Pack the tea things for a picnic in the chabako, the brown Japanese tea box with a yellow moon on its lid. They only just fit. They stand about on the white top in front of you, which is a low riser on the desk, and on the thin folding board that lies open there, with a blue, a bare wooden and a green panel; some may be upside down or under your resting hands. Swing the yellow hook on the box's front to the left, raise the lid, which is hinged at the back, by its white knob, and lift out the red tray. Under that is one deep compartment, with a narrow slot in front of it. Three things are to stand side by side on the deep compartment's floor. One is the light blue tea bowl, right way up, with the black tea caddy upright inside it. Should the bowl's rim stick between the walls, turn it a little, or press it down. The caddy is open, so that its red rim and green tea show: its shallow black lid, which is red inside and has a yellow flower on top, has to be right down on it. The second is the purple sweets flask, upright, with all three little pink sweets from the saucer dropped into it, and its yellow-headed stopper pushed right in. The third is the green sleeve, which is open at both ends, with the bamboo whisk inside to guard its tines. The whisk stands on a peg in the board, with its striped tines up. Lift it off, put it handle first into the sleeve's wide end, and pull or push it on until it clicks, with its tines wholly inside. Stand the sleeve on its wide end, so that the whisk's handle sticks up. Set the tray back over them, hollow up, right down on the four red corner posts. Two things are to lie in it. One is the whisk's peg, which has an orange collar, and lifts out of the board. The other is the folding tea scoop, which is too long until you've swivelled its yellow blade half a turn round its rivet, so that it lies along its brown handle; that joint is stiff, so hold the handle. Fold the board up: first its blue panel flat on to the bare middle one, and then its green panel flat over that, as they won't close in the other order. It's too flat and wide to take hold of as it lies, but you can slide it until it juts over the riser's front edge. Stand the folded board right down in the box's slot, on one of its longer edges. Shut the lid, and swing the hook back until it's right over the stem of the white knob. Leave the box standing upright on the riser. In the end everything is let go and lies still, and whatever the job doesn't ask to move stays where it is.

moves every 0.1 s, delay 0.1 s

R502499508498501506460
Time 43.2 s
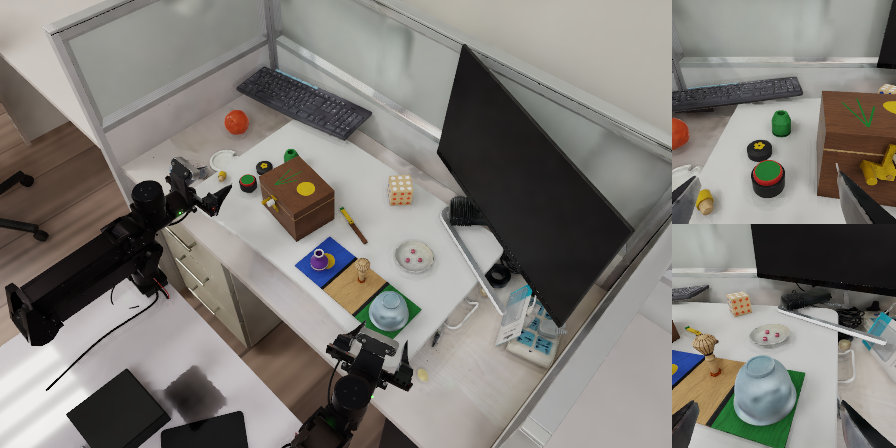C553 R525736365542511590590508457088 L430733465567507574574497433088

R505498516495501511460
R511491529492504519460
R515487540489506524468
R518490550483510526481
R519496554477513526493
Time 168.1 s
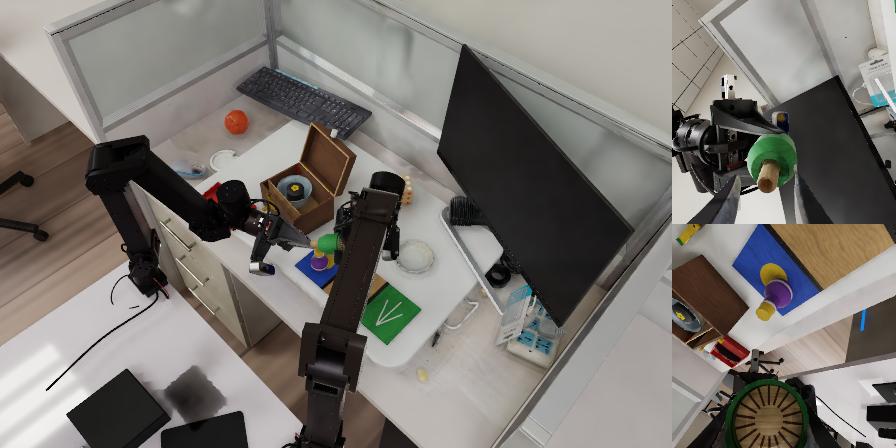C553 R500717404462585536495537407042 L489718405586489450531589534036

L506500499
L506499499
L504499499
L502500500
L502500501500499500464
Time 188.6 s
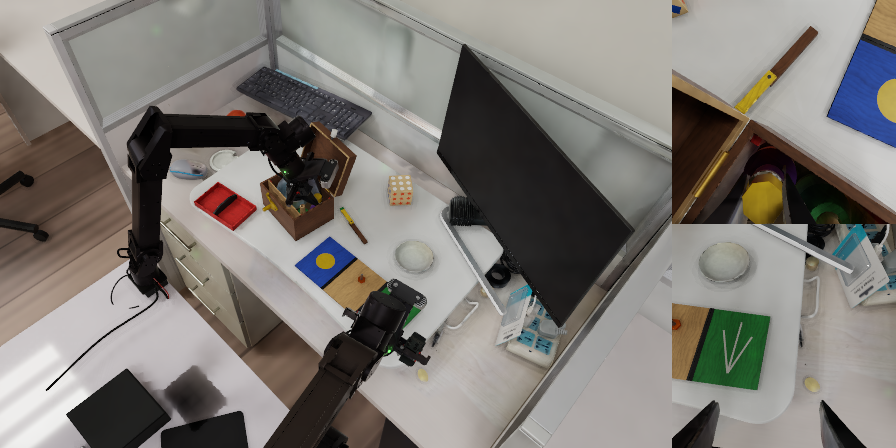C553 R531728364542571556581499441062 L490751460550585483471498404022

L499502499499500501514
L499502500499500501506
L499502499
L499502500
L499502499
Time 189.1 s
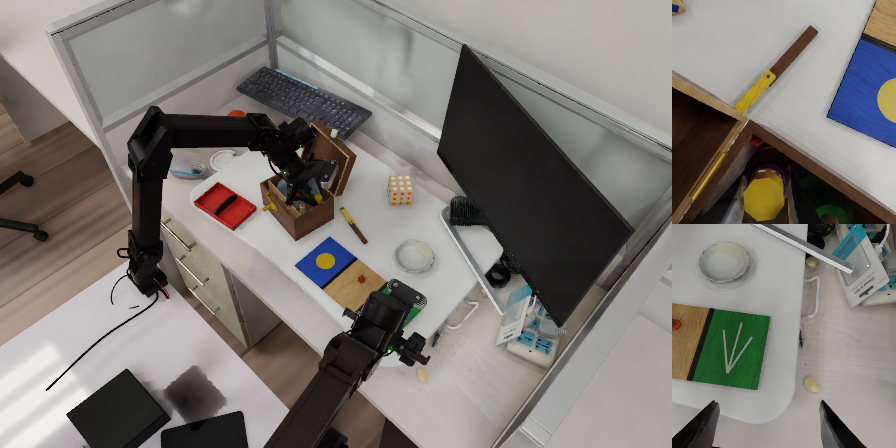C553 R531728364542571556581499441062 L490751460550585482471498404028

hold
hold
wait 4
L499491501
L499482501
L498472500501499500500
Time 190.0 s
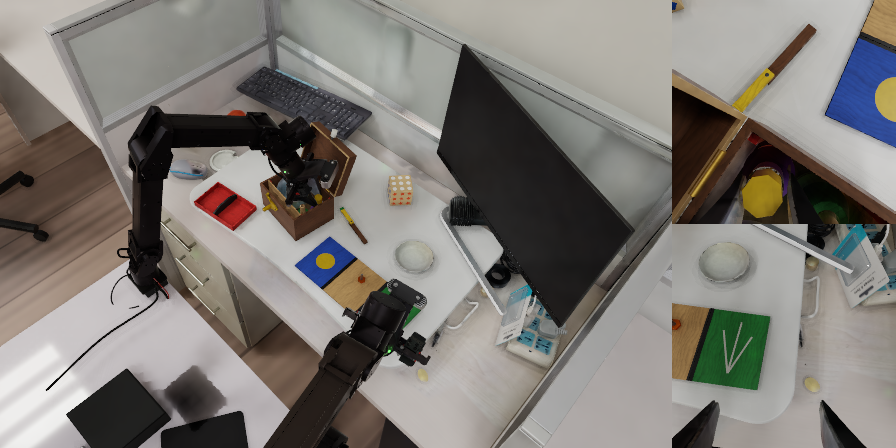C553 R531728364542571556581499441062 L490750460549585482471497404028

L495465499501498500500
L478466501500489502500
L463471501500481504500
L449472502500473505500
L442470504500468504500
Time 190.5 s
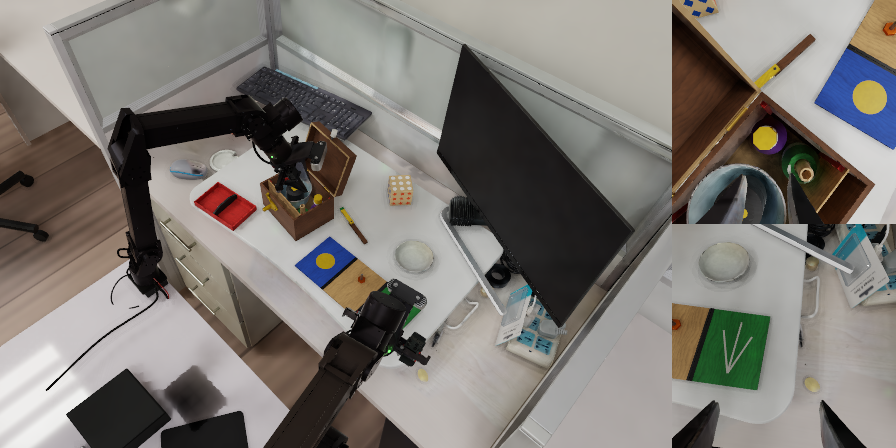C553 R531728364542571556581499441062 L481735460549586491486498401028

L437479505500464503500
L435491505500462502500
L438515505499463502500
L442530506500465501500
L449541507501467499500
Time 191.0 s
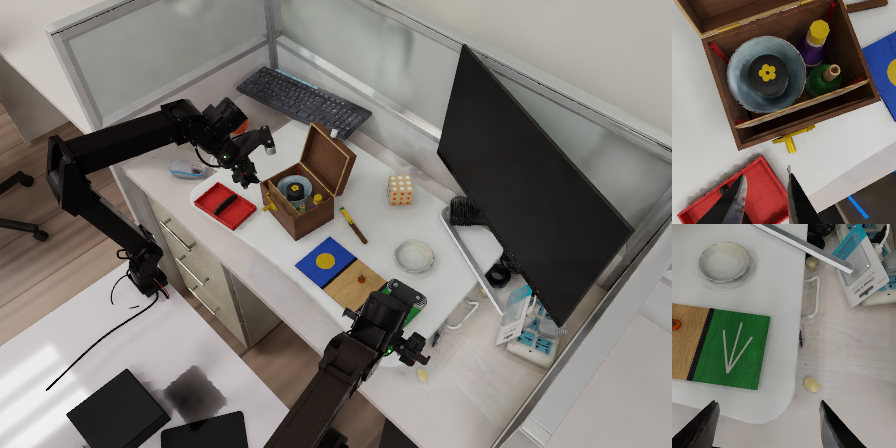C553 R531728364542571556581499441062 L451732461543589518540499408028

L453542508503469497500
L460538508503473497500
L465533508503477497500
L476523507503483497500
L484515505503488498500
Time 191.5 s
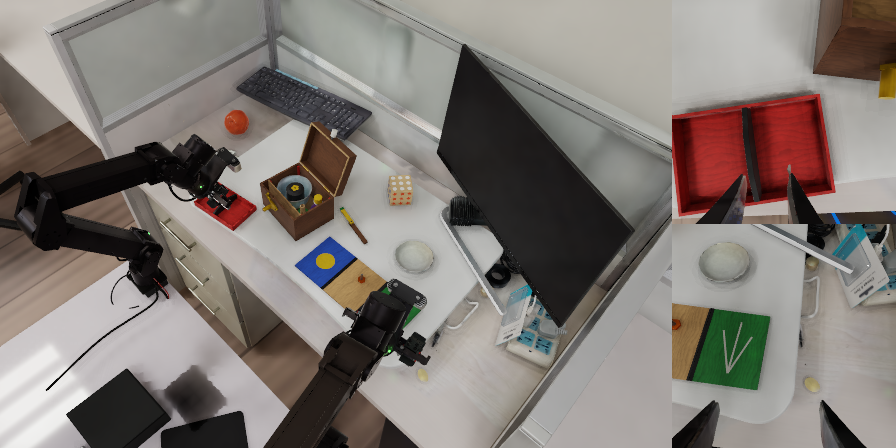C553 R531728364542571556581499441062 L429751462533588535574499433028

L493506505503493498500
L497501504502497499500
L500499504
L500499503
L501499503
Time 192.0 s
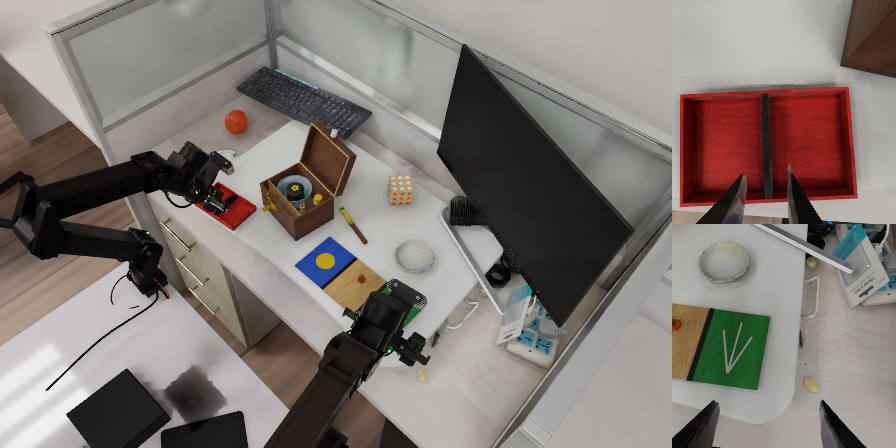C553 R531728364542571556581499441062 L426754462531587539579499439028

L501499502
hold
hold
hold
L502506503
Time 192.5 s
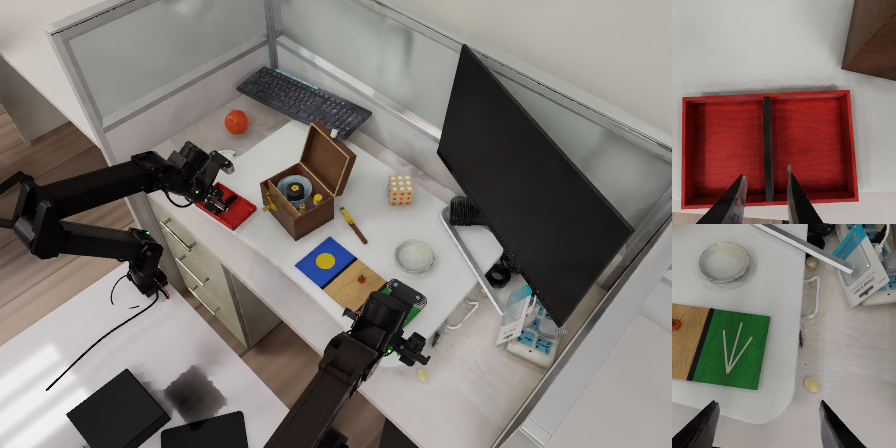C553 R531728364542571556581499441062 L426754463531586539579499439028

L503511506
L503513506
L503509505
L503507504
L503506503500500500500
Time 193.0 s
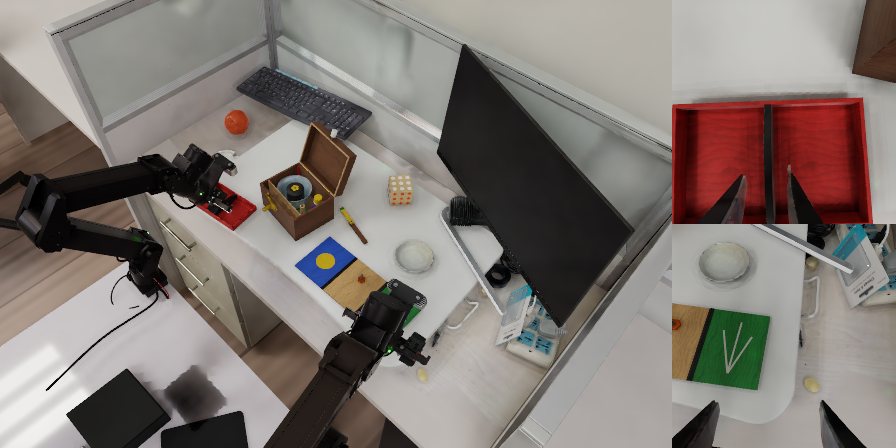C553 R531728364542571556581499441062 L427758465531586540580499440028

L503507502
L503507503
L501505502
L501504501
L501505501
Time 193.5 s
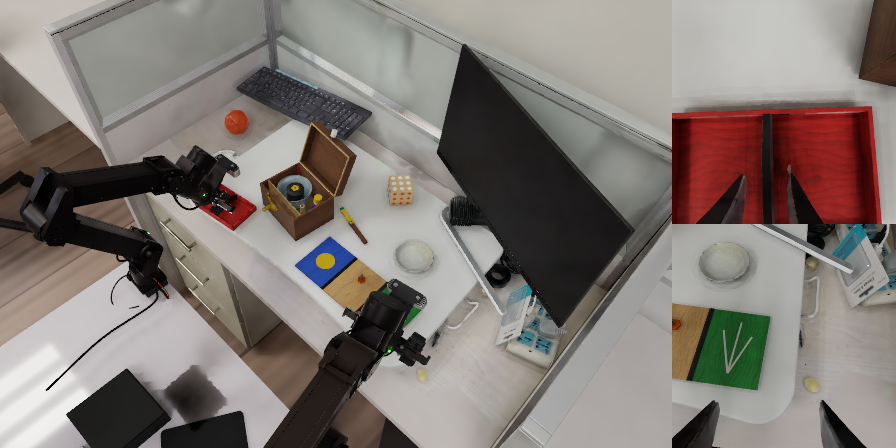C553 R531728364542571556581499441062 L428760467531586540580499440028

L501504501
hold
L500501500500500500472
L500501499500500500472
L500501499500500500487
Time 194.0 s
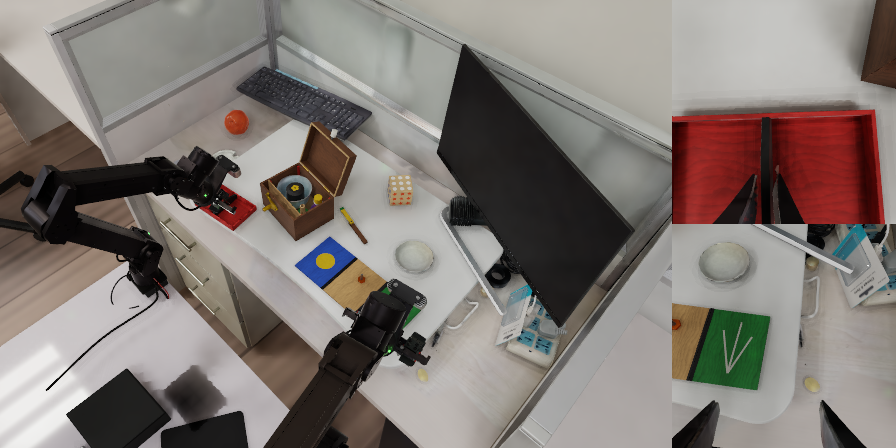C553 R531728364542571556581499441062 L429761467531586540580499440009

hold
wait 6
L499492499
L499483499
L500465500
L501453502
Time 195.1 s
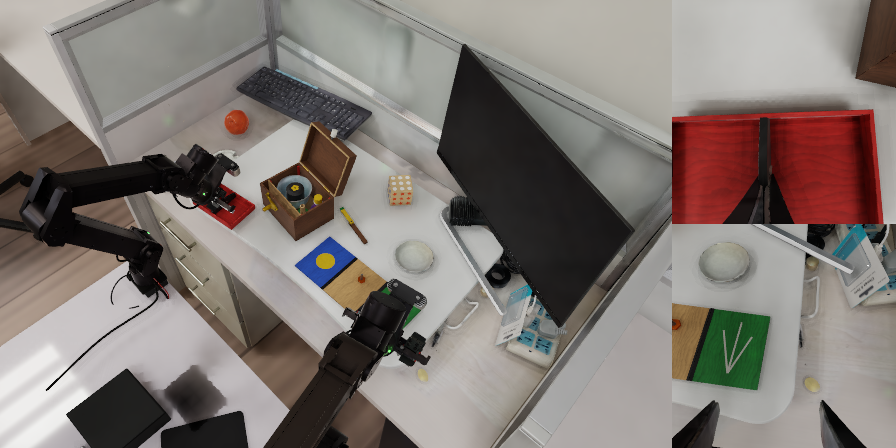C553 R531728364542571556581499441062 L429757466531587540580499440005

L500441500
L498434498
L505432497499502501496
L512436496499503502496
L535459494499506501496
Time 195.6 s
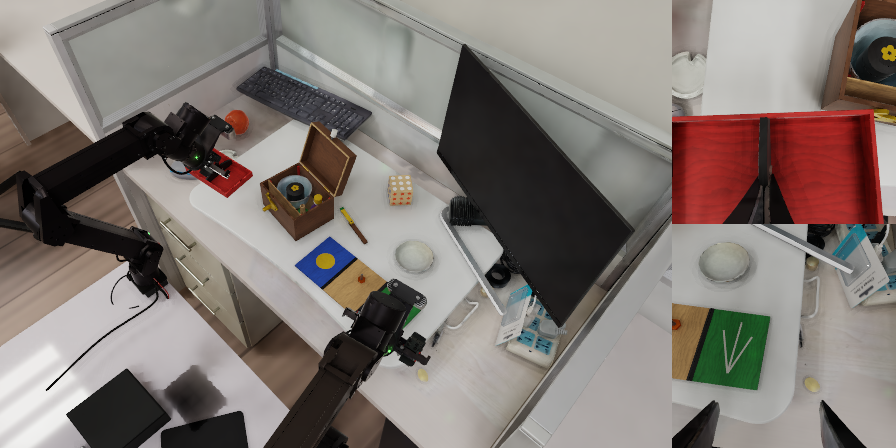C553 R531728364542571556581499441062 L431727468532586540579499438005

L553478495499507501496
L564492496499508501496
L567494498501507499496
L568500499502507498496
L568505500502508497496
